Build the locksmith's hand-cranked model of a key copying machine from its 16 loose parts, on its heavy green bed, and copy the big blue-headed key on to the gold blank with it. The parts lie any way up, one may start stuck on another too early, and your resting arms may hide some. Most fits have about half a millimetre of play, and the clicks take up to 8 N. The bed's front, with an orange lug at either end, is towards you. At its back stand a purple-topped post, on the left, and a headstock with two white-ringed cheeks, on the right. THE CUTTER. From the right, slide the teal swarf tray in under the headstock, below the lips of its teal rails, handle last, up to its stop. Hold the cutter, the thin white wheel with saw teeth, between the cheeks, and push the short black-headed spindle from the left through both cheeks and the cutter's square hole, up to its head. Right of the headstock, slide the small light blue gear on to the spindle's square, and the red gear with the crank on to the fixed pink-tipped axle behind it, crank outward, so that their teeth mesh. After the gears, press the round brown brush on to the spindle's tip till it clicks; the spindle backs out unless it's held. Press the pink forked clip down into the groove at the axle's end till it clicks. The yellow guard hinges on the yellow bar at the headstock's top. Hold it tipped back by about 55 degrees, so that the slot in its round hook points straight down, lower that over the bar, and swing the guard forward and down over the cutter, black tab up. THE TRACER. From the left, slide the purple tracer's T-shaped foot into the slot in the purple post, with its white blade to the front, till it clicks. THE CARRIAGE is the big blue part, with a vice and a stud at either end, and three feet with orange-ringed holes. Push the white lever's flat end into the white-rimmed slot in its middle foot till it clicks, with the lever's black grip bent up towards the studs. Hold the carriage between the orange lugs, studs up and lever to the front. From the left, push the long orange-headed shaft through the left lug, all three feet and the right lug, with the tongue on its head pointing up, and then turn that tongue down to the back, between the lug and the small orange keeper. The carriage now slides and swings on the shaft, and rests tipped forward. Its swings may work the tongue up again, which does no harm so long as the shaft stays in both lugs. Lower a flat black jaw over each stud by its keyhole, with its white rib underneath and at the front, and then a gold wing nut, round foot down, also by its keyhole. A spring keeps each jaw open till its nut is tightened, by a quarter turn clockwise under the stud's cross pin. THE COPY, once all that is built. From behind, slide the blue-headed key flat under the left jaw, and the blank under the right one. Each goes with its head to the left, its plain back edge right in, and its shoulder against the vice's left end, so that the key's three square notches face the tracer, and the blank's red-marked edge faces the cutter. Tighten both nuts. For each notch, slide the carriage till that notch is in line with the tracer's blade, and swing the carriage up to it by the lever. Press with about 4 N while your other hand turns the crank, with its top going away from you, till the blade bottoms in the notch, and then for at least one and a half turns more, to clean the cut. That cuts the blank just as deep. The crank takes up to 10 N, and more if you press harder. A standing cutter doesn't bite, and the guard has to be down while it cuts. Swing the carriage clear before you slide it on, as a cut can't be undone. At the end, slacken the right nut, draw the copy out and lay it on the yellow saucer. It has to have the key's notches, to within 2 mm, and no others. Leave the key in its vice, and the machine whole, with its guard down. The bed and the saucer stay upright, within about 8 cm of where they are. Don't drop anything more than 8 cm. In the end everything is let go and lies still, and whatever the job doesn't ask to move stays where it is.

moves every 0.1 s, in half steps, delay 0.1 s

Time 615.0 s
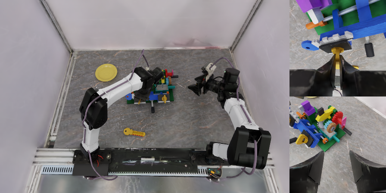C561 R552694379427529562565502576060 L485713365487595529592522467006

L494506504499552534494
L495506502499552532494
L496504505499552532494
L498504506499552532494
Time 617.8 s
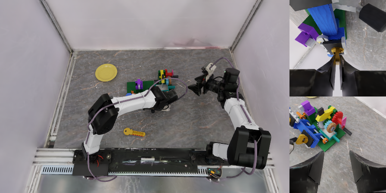C561 R552694379427529562565502576060 L485715363473581552487550415006

L497500501500498500515
L497500501500498500515
L500500500500498500514
L503502499
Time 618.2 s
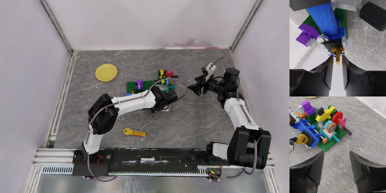C561 R552694379427529562565502576060 L485715363472580553485550415019

L503504497500496496500
L503504497500496496500
L503502497
L503502497
L503502497
L503502497
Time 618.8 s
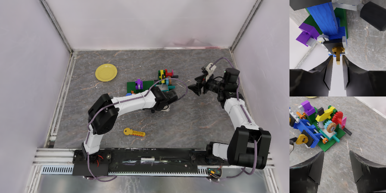C561 R552694379427529562565502576060 L485715363472580553485551415020

L503502499
hold
hold
L503502499
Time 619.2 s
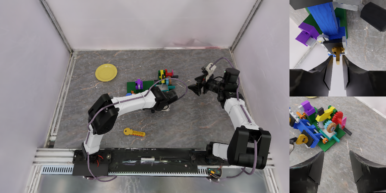C561 R552694379427529562565502576060 L485715363472580553486551415020

L503502497
hold
L501482487498500499533
L498462475497500501533
L494452454491502496525
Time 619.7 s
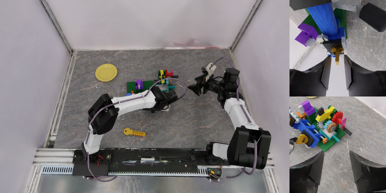C561 R552694379427529562565502576060 L485715362472581552487550415040

L492446438483504489500
L485466428473504478500
L476490429464504472500
L468524426458506471500
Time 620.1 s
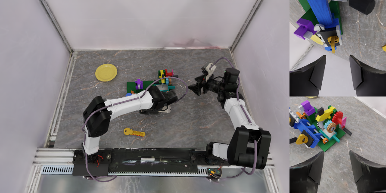C561 R552694379427529562565502576060 L485709355479586547490546412053

L472544423453510472500
L482548425455514468500
L490542426457516462500
L497536425461518459500
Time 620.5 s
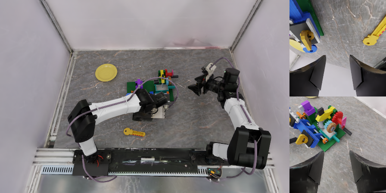C561 R552694379427529562565502576060 L478713344491595528493528404053

L499534426462520458500
L503534427463520458500
L505532432466520462500
L510526446472518469500
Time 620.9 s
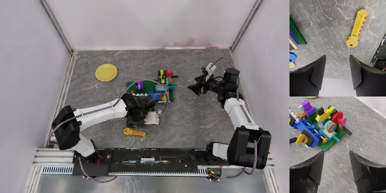C561 R552694379427529562565502576060 L475717333509599512491513401053

L512526457479516474500
L511528468483514478500
L507528473486512481500
L509522480489510485500
